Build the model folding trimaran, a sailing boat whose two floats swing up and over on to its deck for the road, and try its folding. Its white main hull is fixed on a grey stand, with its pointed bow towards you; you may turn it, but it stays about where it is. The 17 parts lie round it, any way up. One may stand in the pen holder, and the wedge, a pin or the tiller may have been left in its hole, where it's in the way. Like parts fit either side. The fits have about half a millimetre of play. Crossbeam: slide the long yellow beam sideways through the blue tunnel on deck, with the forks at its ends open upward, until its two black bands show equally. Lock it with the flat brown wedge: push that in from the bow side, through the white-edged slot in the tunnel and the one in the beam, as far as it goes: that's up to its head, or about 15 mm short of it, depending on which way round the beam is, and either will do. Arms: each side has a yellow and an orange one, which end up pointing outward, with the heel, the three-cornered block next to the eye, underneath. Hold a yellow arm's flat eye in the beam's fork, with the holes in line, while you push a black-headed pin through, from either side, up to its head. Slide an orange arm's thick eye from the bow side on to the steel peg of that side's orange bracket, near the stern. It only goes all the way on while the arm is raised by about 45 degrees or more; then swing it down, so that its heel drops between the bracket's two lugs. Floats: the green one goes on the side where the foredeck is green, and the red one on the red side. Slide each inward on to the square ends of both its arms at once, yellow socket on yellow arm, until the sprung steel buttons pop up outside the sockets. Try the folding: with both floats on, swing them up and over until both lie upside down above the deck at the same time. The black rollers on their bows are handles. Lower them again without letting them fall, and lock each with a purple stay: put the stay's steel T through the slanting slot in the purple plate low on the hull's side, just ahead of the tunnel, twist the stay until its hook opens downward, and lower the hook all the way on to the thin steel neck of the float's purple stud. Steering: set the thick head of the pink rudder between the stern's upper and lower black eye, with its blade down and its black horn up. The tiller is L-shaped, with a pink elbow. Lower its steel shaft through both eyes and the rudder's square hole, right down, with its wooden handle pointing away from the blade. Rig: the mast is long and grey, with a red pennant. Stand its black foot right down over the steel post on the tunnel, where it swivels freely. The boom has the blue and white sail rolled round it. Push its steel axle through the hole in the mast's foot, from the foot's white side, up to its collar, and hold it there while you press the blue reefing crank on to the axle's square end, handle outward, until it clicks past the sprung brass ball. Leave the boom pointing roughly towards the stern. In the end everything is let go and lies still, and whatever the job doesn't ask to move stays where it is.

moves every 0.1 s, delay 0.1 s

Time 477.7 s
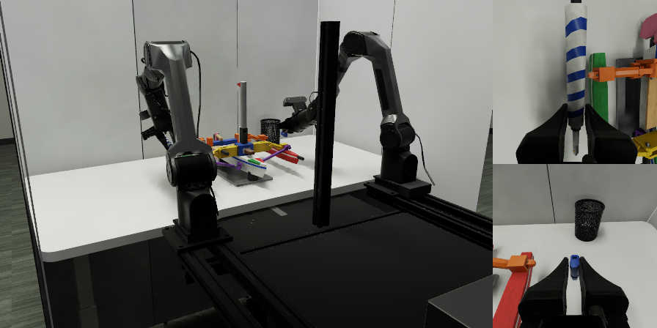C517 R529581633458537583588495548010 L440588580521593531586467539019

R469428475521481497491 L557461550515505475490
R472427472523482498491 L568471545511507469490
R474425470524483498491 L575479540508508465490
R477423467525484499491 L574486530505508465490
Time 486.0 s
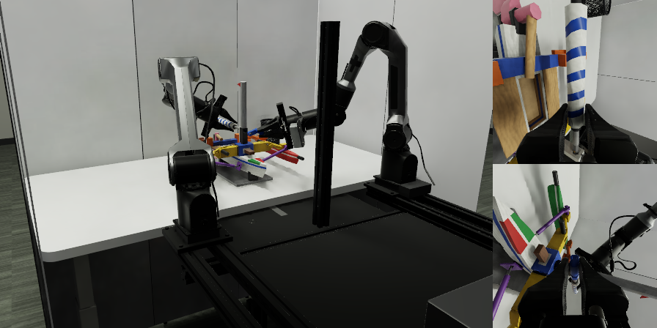C517 R505575566403525506474405485010 L487578597575552540546414524019

L503500494
L503500494
L503500494
L503500494
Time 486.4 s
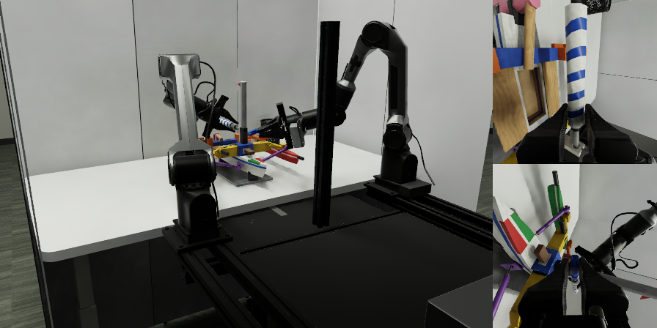C517 R505575566403525506474405485010 L488578595575552540546414524019

L504500494
L504500493
L504500494
L504500494
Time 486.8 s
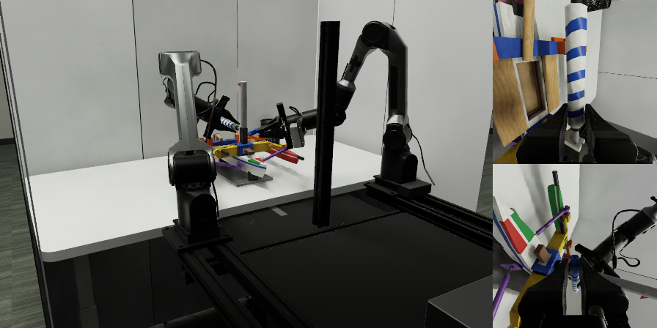C517 R505575566403525506474405485010 L489578593575552540546414524019

L504500493
L504500494
L504500493
L504500493
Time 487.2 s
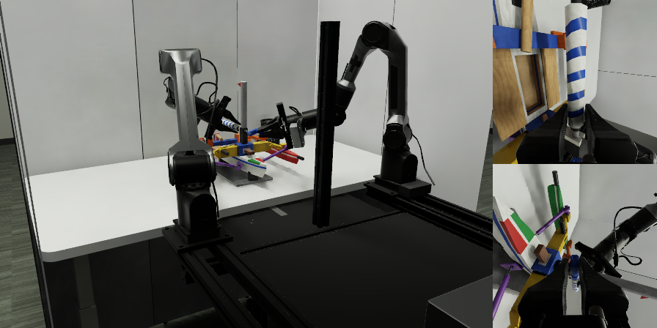C517 R505575566403525506474405485010 L490578591575552541546414524019

L504501493
L504500494
L504500494
L503500496
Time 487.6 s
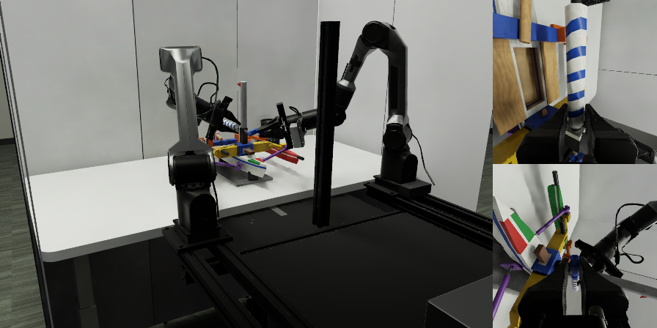C517 R505575566403525506474405485010 L491578589575552541546414524019

L502500497
L502500498
L502500499
L502500499
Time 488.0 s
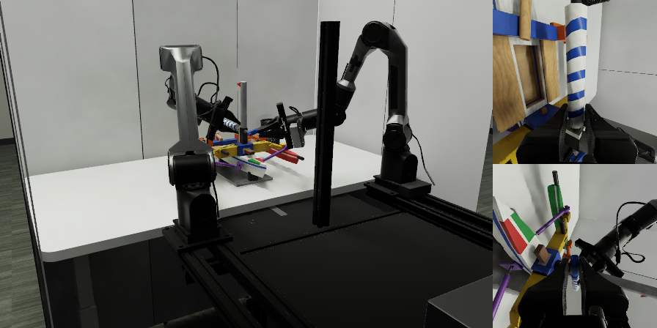C517 R505575566403525506474405485010 L491578589575552541546414524019

L502500499
L502500499
L502500499
L502500499
L502500499
L502500499
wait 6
R500500501499499501490
R500501501
R500500503498499502490
R499498504498499503490
R498497505499499503490
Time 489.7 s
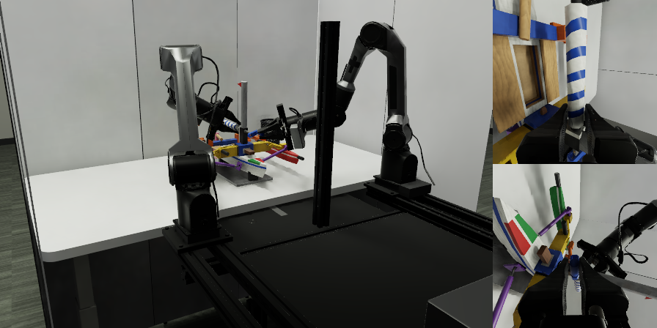C517 R505576567403526505474404487010 L491578589575552541546414524019

R497496505
R497494504
R497493504501500503490
R497493503501500503490
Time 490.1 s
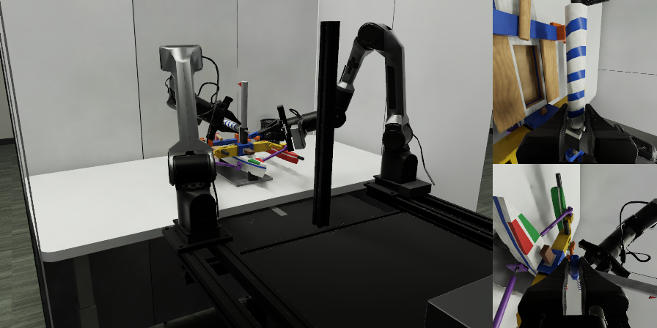C517 R506577567403526504474404488010 L491578589575552541546414524019

R497493503501500503490
R497493503
R497494503
R497494503
R497494503
R497493503
R497493503
R497494503
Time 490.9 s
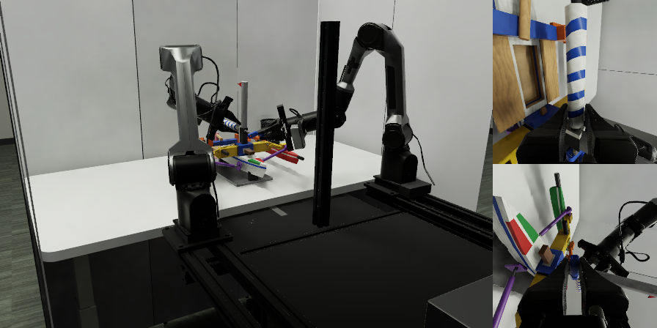C517 R505577567403525504475404488010 L491578589575552541546414524019

R498495503
R498495503
R498495502
R498495502
R498495502
R498495502
R498495502
R498495502
R498496502
R498497501
hold
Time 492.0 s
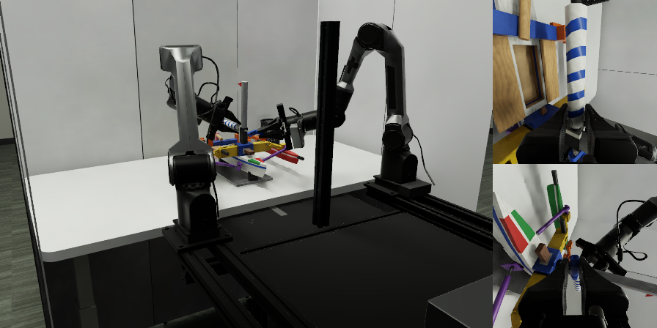C517 R505575568403524504476404487010 L491578589575552541546414524019

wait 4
R499498500
R500498500
hold
hold
hold
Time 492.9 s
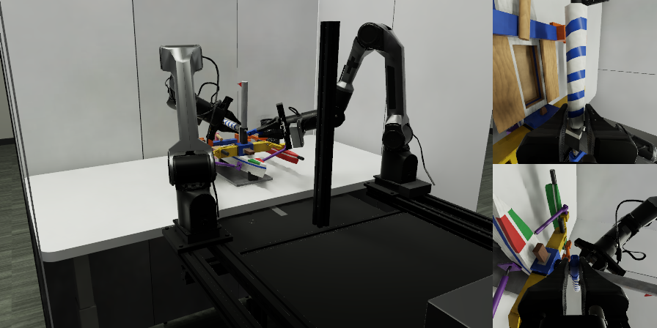C517 R505575568403523504476404487010 L491578589575552541546414524018

hold
R500499500
hold
R499499502
R499499504
R497499506
R496499508
R496499509
R495500510
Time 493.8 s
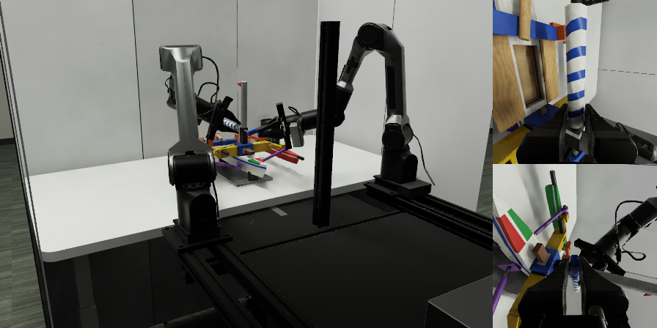C517 R504575568403524502476404487010 L491578589575552541546414524018

R494500513
R493499514
R500500500500500500490 L502501499
R500500500 L502501498
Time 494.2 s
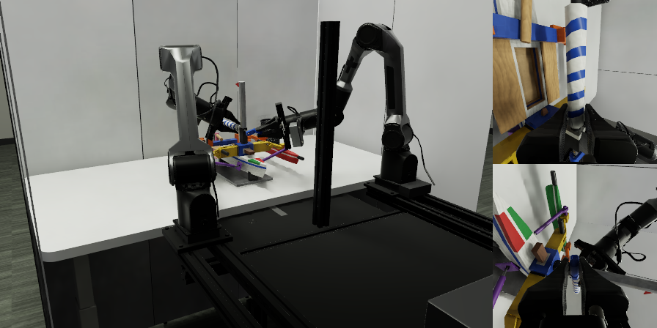C517 R504575568403524501476404486010 L490578589575552542546414523018

L502501498
L502501498
L502501498
R500499502 L502501498
R500499502 L502501498
R500498502 L502501499
R501498502 L502501499
R501497502 L502500499
R501497502 L502501499
R502496503
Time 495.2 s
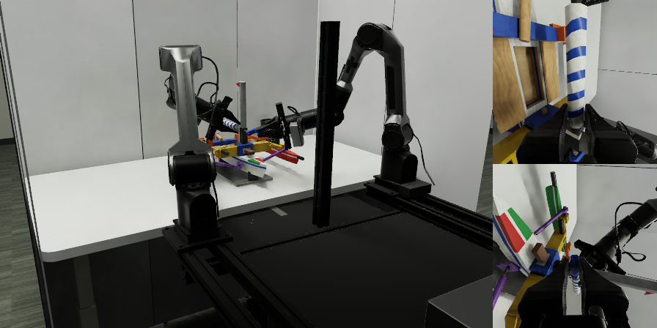C517 R504575568403524501476404486010 L491578589575552541546414523019

R501497503
R501498503
R500498504
R499498505
